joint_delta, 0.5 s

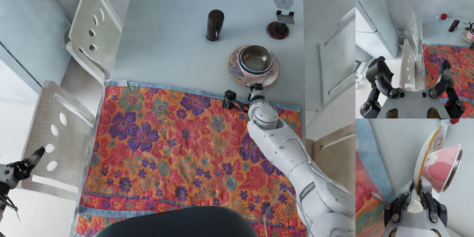R joints -42 -54 36 -51 -111 -5 24, 643 -418 35, 83 -22 -51, 49 -13 86, 9. L joints 84 -85 -122 -126 51 -32 -63, 456 343 312, 92 -26 -29, -26 -97 4, 120. Camera 171 -23 1016, 37 -7 -93, -19 -98 0

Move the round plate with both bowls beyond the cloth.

R508471495561494517479514
